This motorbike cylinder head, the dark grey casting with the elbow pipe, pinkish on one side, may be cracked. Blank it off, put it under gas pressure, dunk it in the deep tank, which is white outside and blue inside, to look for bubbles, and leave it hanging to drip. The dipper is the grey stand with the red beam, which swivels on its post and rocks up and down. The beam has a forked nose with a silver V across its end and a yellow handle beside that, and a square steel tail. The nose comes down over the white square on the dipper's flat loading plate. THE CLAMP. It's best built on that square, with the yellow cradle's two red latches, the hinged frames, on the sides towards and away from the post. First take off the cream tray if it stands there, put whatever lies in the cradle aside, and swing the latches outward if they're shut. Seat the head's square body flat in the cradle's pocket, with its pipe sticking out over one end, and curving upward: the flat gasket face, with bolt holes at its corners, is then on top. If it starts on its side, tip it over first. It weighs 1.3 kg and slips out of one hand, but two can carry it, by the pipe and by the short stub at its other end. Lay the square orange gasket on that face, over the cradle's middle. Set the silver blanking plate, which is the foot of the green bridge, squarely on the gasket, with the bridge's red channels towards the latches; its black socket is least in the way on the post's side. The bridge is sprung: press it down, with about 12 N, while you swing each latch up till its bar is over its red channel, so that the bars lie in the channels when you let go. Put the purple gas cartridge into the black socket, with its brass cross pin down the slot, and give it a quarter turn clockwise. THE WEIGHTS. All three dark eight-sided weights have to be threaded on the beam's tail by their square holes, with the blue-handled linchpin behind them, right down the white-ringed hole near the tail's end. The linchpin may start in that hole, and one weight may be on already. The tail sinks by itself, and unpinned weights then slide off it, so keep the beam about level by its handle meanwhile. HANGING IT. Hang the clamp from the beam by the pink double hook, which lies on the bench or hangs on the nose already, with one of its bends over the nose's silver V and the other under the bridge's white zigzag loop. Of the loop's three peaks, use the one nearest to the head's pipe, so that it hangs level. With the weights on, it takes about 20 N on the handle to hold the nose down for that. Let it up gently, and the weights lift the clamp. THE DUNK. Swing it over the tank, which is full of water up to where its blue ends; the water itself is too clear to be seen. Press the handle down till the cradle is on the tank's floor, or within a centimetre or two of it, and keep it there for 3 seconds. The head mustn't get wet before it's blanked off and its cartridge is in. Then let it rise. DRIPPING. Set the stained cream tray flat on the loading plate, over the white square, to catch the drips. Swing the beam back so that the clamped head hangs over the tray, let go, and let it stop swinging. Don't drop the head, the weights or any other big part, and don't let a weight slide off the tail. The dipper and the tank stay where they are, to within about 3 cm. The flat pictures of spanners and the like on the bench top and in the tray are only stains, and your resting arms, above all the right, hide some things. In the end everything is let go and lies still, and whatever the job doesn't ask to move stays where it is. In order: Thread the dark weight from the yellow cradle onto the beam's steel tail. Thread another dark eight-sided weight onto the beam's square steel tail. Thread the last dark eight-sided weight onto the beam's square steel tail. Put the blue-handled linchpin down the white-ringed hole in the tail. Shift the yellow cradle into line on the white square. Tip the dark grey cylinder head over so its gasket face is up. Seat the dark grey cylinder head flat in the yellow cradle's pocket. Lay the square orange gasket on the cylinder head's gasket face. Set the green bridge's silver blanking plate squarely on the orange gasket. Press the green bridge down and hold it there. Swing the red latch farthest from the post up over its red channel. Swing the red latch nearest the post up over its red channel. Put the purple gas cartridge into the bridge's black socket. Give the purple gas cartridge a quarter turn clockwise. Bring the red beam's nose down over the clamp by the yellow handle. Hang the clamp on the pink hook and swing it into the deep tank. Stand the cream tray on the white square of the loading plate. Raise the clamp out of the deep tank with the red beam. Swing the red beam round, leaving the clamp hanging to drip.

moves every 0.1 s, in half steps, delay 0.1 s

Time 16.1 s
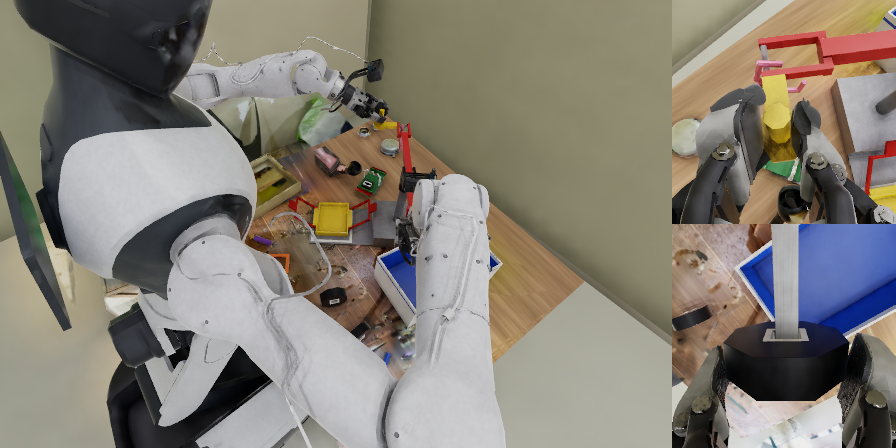C554 R541667355503593535600499493079e519600256 L534665465586546480480496402016e403636458

R502500512 L499498504
R502500516 L499498504
R502500516 L499498504
R502500514 L499498504
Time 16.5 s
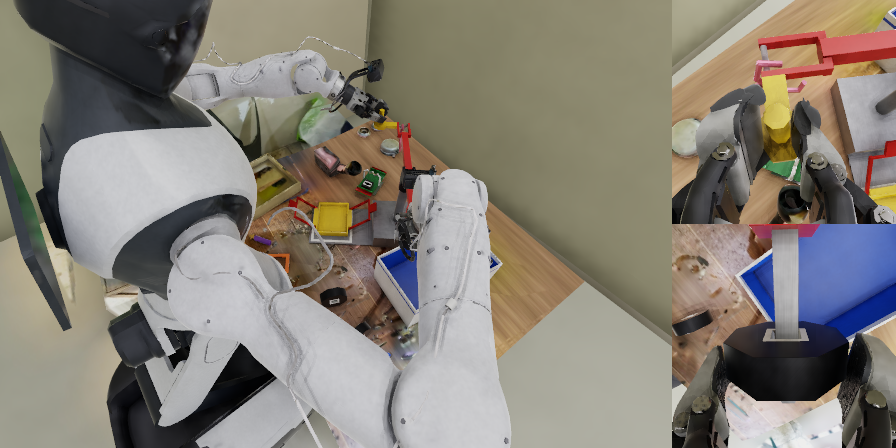C554 R541667357503594535600499493079e521599259 L534665465586546480480496402016e403636458

R502500514 L499498504
R502500514 L499500504
R502500516 L499500504
R502500516 L499500504
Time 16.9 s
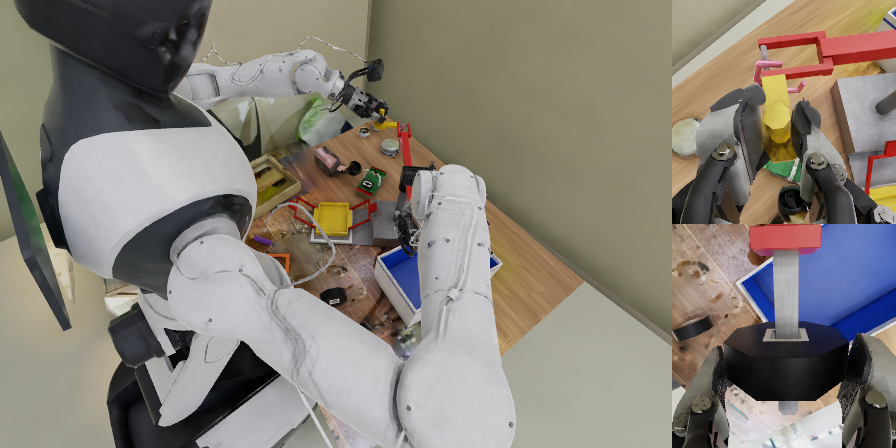C554 R541667360503594535600499493079e522598261 L534665465586546480480496402016e403636458

R502500514 L499498504
R502500514 L499498504
R502500514 L499500504
R502500514 L499500504
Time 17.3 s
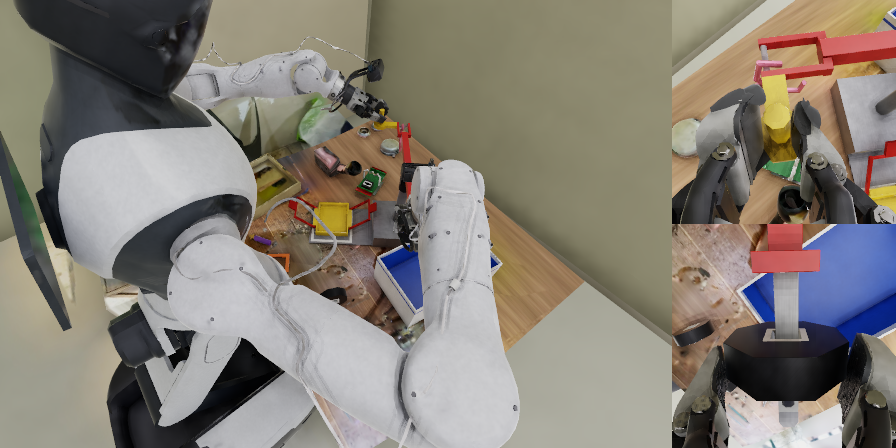C554 R541668363503594535600499493079e524598264 L534665465586546480480496402016e403636458

R502500514 L499500504
R502500516 L499500504
R502500514 L499500506
R502500514 L499500506
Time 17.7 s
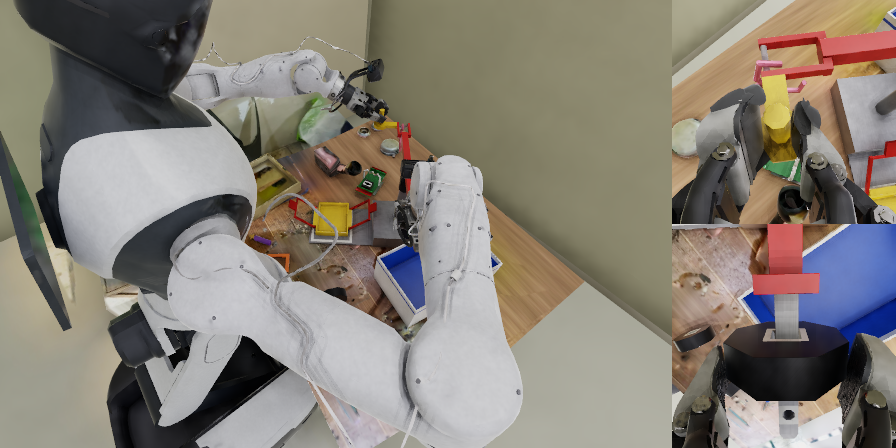C554 R541668365503594535600499493079e525597267 L534665465586546480480496402016e403636458

R502500516 L499500504
R502500514 L499500504
R502500514 L499500504
R502500516 L499500504
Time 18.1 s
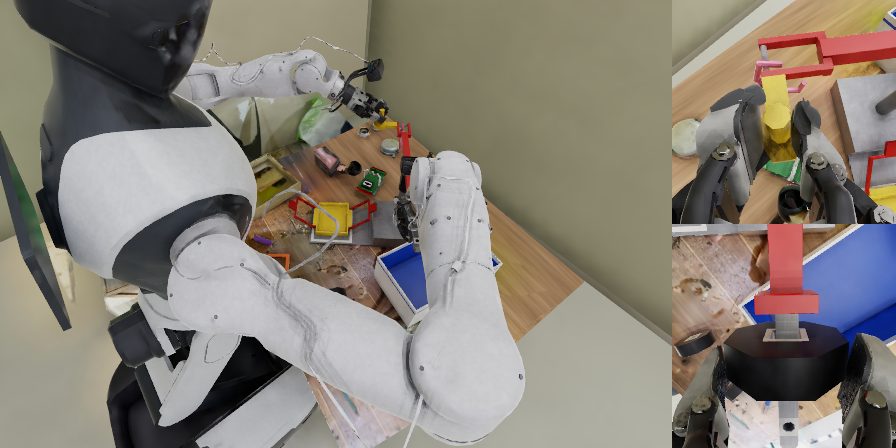C554 R542668368503594535600499493079e526596269 L534665465586546480480496402016e403636458

R502500514 L499500504
R502500514 L499500504
R502500516 L499500504
R502500514 L499500504
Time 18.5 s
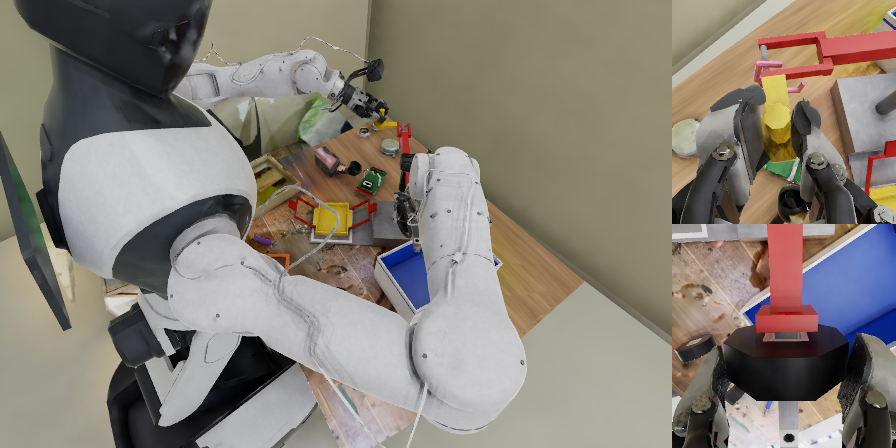C554 R542668371503594535600499493079e527596271 L534665465586546480480496402016e403636458

R501500508 L499500504
L499500504
L499500504
L499500504
L499500504
L499500504
L499500504
L499500504
R500498502500498500514 L499500504
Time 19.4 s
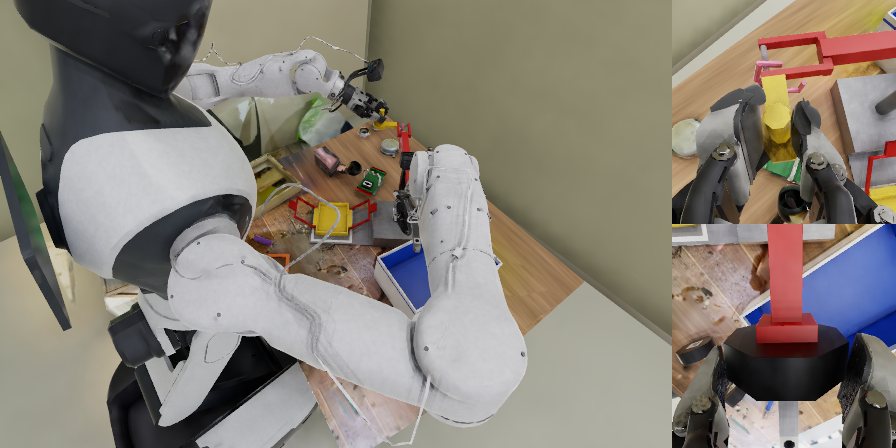C554 R542668371503594535600499493079e528596273 L534665465586546480480496402016e403636458

R500498502500498500511 L499500504
R503498504500500500509 L499500504
R501506496 L499504506
R499506494 L499506506
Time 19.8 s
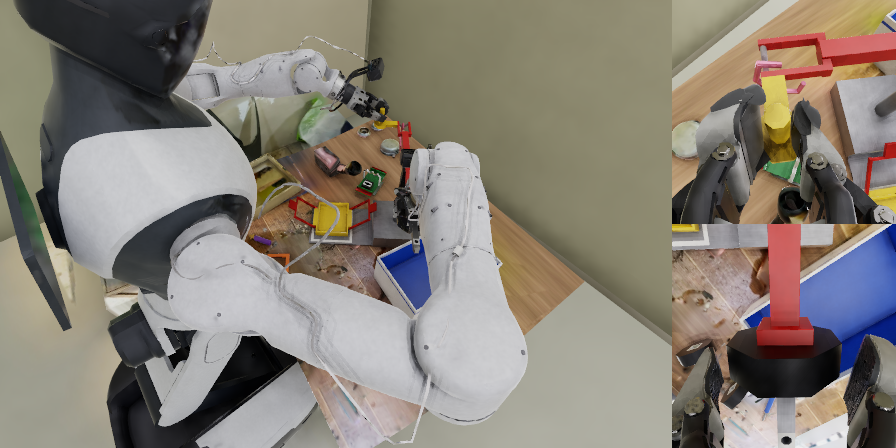C554 R542667373504593536600499493088e528595273 L535664465587546480480496402016e403636458

R499506494 L497506507
R499504496 L497506507
L497508507
L497508505
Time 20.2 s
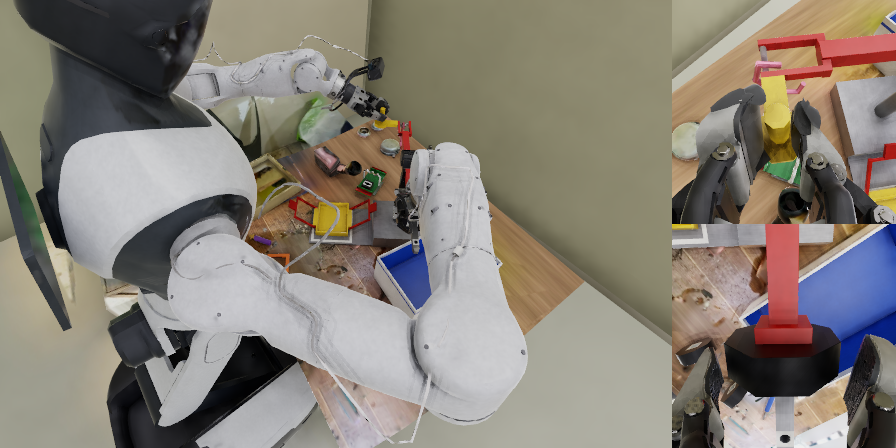C554 R542668372503593535600499493088e527595272 L535663465587545480480496402016e403635458

L497508507
L497508507
L497508507
L497508507
L497508507
R499470490 L497508507
R497438482 L497508507
R499446462506492499500 L495508507
R498474442508484499500 L495508507
R497496448504490501500 L497510507
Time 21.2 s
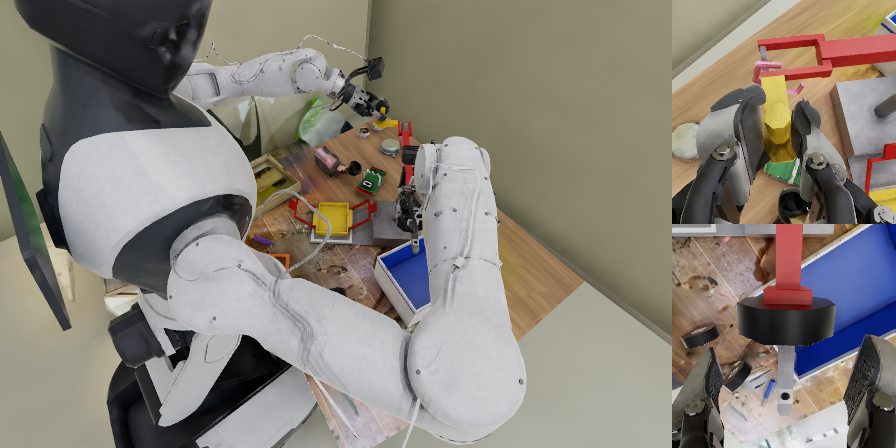C554 R541661364500593537600500499088e524596265 L535663465587545480480496402016e403635458

R495510454504490501505 L497510505
R494526446506486501505 L495510507
R495534440507486503500 L495510507
R492536441507484503500 L495510507
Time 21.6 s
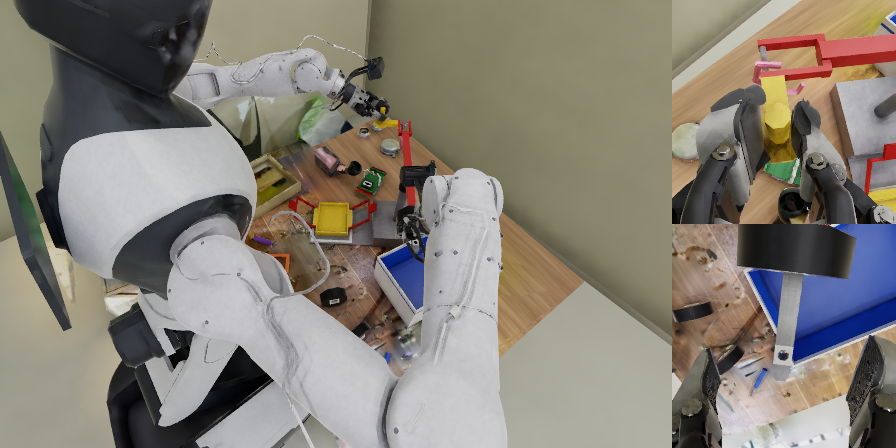C554 R540664355497592539600500507092e519601256 L535663465587545480480496402016e403635458

R489536439507484503500 L495510507
R490536441507486503500 L495510507
R486540445507484503500 L495510507
R480544446507482503500 L495510507
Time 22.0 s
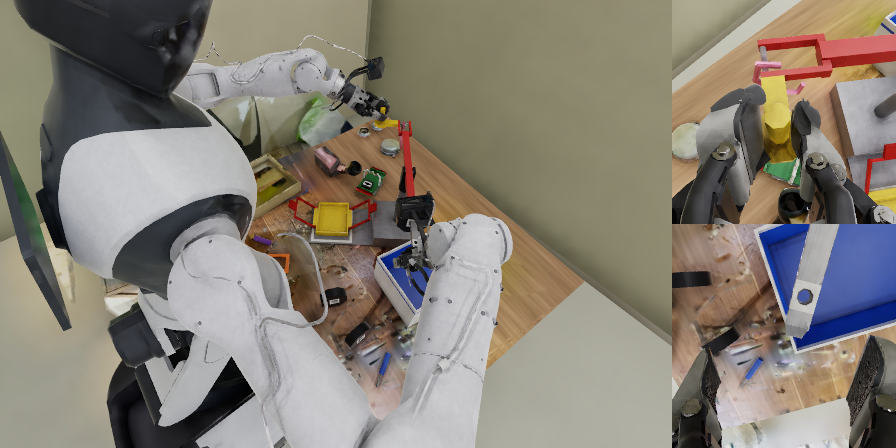C554 R538672341490590542598501522092e509607245 L535663465587545480480496402016e403635458

R478544449507484503500 L495510507
R473546453507484503500 L495510507
R467550456507482505500 L495510507
R466550460507482505500 L495510507
